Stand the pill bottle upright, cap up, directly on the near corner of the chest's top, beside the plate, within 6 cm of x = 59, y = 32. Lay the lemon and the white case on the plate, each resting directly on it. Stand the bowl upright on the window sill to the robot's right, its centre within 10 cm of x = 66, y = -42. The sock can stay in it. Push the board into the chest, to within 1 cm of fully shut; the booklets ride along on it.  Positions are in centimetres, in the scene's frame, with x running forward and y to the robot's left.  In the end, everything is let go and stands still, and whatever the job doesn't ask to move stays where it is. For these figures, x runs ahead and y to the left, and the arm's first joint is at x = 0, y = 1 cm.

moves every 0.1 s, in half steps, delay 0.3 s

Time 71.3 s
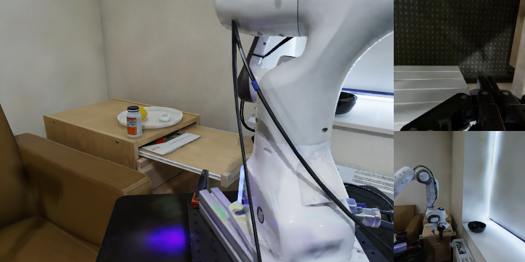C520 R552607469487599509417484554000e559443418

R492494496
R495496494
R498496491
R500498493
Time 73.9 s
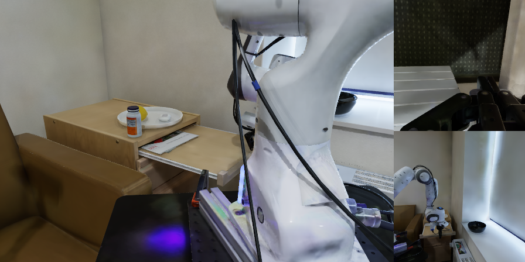C520 R545605472485598511418482554000e556443419

R412510567
R417514566
R426518561
R421520565
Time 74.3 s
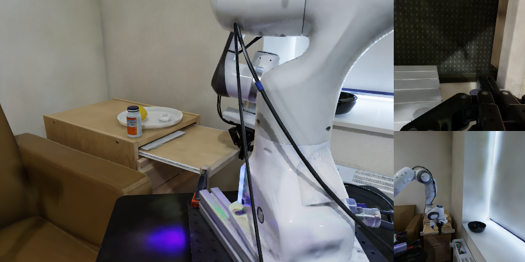C520 R532604480485598511418482554000e547443422

R418520567
R423520564
R418520567
R415518570
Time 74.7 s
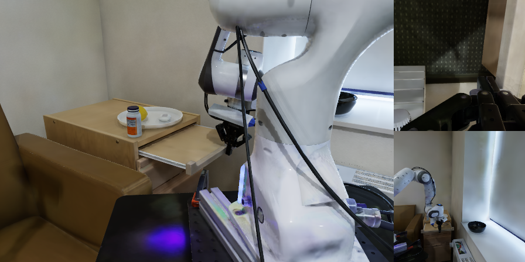C520 R523603486485598511418482554000e541444424

R420518566
R416518568
R413518571
R420520566
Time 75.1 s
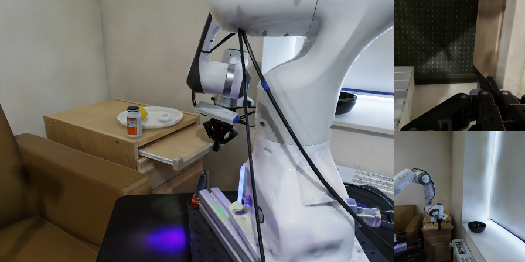C520 R511603494485598510418482554000e532447426

R416520568
R418520567
R421520565
R440520550
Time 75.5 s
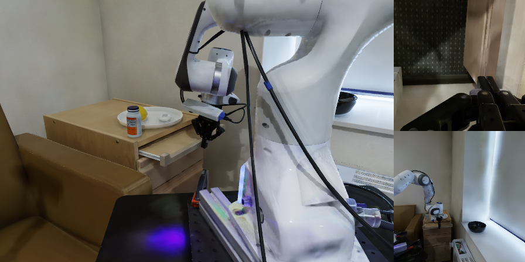C520 R502603500485598510418482554000e526449427

R448520547
R456520541
R461520537
R462520536
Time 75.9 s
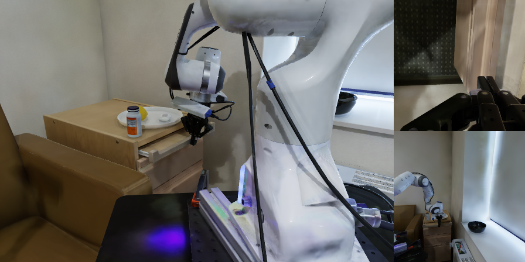C520 R491603508484598510418481554000e520453428

R465520534
R470520533
R473520531
R475520529
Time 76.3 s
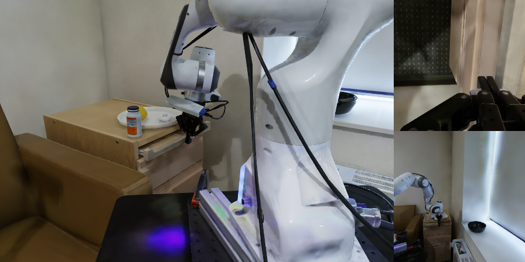C520 R487603511484598510418481554000e518456429

R476520528
R479520526
R484520522
R487520520
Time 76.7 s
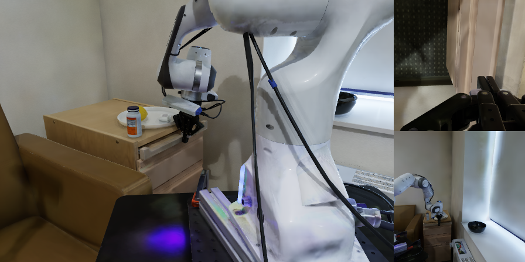C520 R484603512484598510418481554000e516457429

R490520517
R492520516
R492518513
R493512510
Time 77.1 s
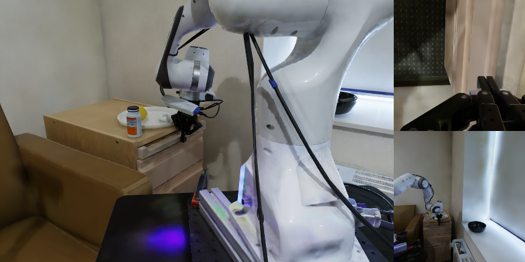C520 R482603514484598510418481554000e515458429

R493506508
R495504504
R495502504
R495502504
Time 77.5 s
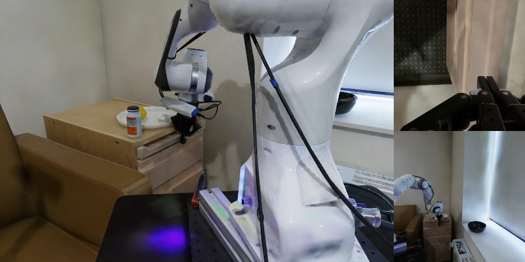C520 R482605515486598510419483556000e513460430

R495502504
R494502502
R494502502
R494502502
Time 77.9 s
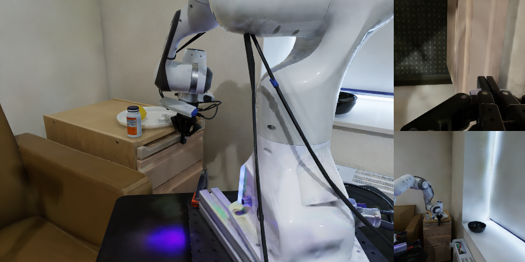C520 R482605515486599509419483556000e513460430

R494500502
R494500502
R494500502
R494500502
R514472489
R535442473
R554412462501500502540
R570384447500500500540
R580368434498498501540
R565394433498496501540
R562394426496494501540
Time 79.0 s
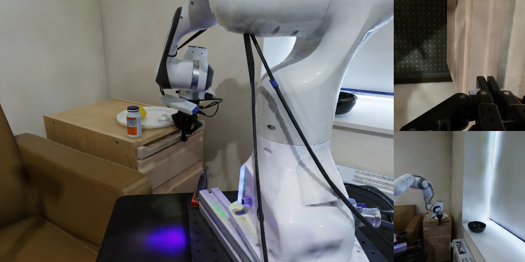C520 R484601516486598510419483556006e514457429

R560394420496494501540
R562384416496494501540
R552406426496494501540
R539432433494494502531
